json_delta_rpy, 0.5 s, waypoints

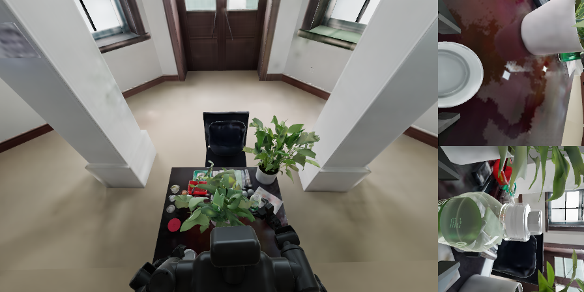R 436 -188 113, 82 52 -25, 53 -85 0, 107. L 129 232 70, 30 -64 -71, -91 -42 0, 107. Camera -48 28 1284, 65 1 -76, -1 -100 -3

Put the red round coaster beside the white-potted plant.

{"right": {"position": {"x": -55.8, "y": -13.5, "z": 13.0}, "rotation": {"roll": 0.4, "pitch": -0.3, "yaw": 3.0}}, "left": {"position": {"x": -1.4, "y": 36.6, "z": 53.2}, "rotation": {"roll": 0.2, "pitch": -0.1, "yaw": 0.7}}}
